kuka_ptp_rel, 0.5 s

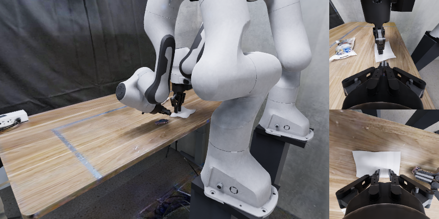R joints 22 20 1 -139 5 159 142, 452 -56 34, -1 3 -100, -19 98 4, 28. L joints -18 26 12 -138 -87 118 115, 430 47 50, 0 -84 -55, -100 -1 1, 2. Camera -213 734 466, 64 -66 -39, -72 -70 0

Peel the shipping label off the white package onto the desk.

R: PTP_REL {A1 -0.73, A2 2.16, A3 2.04, A4 3.59, A5 2.08, A6 -0.96, A7 -0.96}
R: GRIP(72.7)
L: PTP_REL {A1 -0.06, A2 0.00, A3 0.00, A4 -0.12, A5 -0.24, A6 0.16, A7 0.17}
L: GRIP(0.3)
